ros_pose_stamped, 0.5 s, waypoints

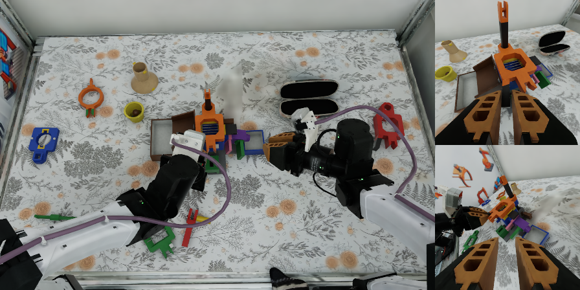R 324 -119 144, 45 83 -33, 70 -56 -44, 24. L 324 54 112, 82 -25 -51, -30 -95 -1, 11. Camera 5 -2 845, 42 0 -91, -1 -100 -1
right_pose: {position: {x: 0.3241, y: -0.1186, z: 0.1435}, orientation: {x: -0.780, y: -0.235, z: -0.413, w: 0.407}}
right_gripper: {position: 0.0236}
left_pose: {position: {x: 0.3244, y: 0.0542, z: 0.1124}, orientation: {x: 0.858, y: -0.133, z: 0.491, w: 0.071}}
left_gripper: {position: 0.0114}

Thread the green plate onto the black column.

right_pose: {position: {x: 0.3241, y: -0.1186, z: 0.1437}, orientation: {x: -0.780, y: -0.235, z: -0.413, w: 0.407}}
right_gripper: {position: 0.0237}
left_pose: {position: {x: 0.3243, y: 0.0543, z: 0.1118}, orientation: {x: 0.856, y: -0.130, z: 0.494, w: 0.073}}
left_gripper: {position: 0.0264}
